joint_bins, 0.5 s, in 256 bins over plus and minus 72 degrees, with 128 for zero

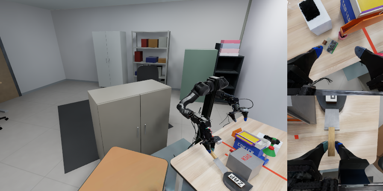R joints -18 43 3 98 43 -10 -52, 251 -300 101, 45 -6 -89, -13 -99 0, 18. L joints 36 -35 -17 118 -34 -22 43, 217 209 150, 58 -28 -76, -44 -90 -1, 94. Camera 590 -1112 843, -76 52 -39, 56 83 0

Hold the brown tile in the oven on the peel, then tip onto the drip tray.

110 120 131 134 121 128 154 12 128 128 128 128 128 128 128 255
